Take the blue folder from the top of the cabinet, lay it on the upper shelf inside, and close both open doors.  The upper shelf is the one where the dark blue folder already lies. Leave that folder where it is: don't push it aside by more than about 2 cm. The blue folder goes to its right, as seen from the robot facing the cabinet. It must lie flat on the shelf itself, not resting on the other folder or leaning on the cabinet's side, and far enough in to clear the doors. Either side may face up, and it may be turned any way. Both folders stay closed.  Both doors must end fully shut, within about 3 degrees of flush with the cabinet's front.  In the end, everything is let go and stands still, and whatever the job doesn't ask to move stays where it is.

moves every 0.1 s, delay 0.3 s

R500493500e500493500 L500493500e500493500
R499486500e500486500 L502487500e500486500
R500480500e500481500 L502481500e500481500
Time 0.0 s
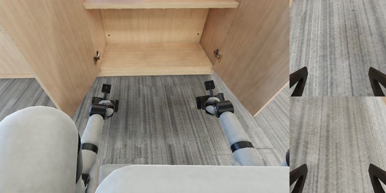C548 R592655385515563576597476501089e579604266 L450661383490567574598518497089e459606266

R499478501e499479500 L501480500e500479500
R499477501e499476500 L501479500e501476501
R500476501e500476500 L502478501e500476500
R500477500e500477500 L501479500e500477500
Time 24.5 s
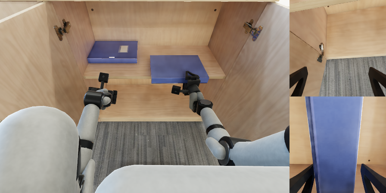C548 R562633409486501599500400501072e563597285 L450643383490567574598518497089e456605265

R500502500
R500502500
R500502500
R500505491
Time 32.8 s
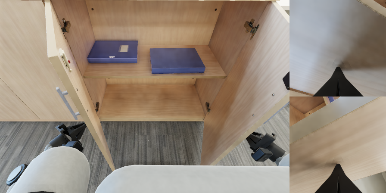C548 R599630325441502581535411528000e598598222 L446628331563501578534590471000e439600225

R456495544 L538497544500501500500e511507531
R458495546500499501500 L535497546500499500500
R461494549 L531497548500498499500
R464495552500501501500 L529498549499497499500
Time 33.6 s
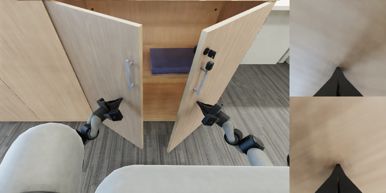C548 R564629358437499578537411528000e587607243 L477628363564500576535589470000e450608247

R481498547496504499500e489489540 L515499542496496501500
R484499544496503498500e491486539 L513500540495496501500
R488498540496503498500 L511499536495496501500
R490497537496504499500 L510500533495496502500
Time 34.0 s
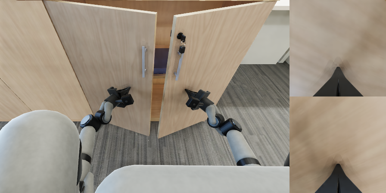C548 R555629378442502582540413530000e580607258 L485628382560503580537587469000e456607262

R490498531496504498500 L509500528496497502500e506486525
R491499527495503498500 L508501524496498502500e505486523
R493500519496501498500 L505500517497498502500
R495501512497500498500 L504501511498499501500
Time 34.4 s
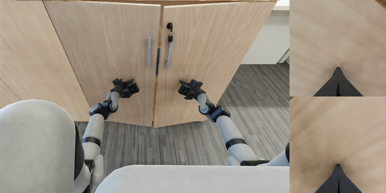C548 R551629394447508585540414533000e576603272 L488628396554509584538586466000e461603274

R497503505 L504503504
R497504501 L503504500
R498504499 L503502499
R498503499 L503502499
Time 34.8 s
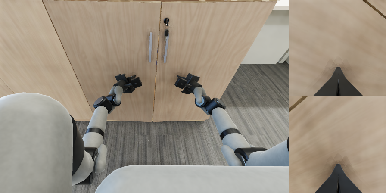C548 R549628403451511586540415534000e573599279 L490627404552513585538585464000e463600280

R498504499 L503502499
R498504499 L502502499
R498503499 L502501499
R498500500
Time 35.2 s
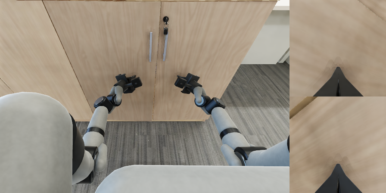C548 R549628403451512586540415534000e573599280 L491628404552513585538585464000e463599281

hold
hold
R499499502 L500500502
R499500504 L500499504
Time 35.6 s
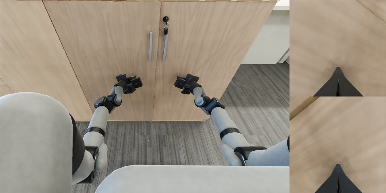C548 R549629403451513586539415535000e573599280 L491628404552514584538585463000e463599281

R499498506 L499497507
R500495506 L499494508
R501494507 L499495508
R502495507 L499495507
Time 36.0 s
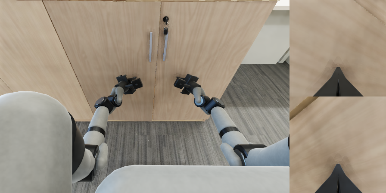C548 R548630404450515586539416537000e573598282 L491630404552515584537585462000e463599282

R502495507 L499495508
R503495507 L499495508
R503495507 L499495508
R503495507 L499495507
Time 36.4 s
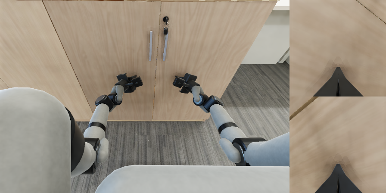C548 R548630406450515585538416537000e572595285 L491630407552514584537585462000e464596286

R503494508 L499495507
R503494508 L499495509
R500500500500500500500 L500500500500500500500
R500500500 L500500500
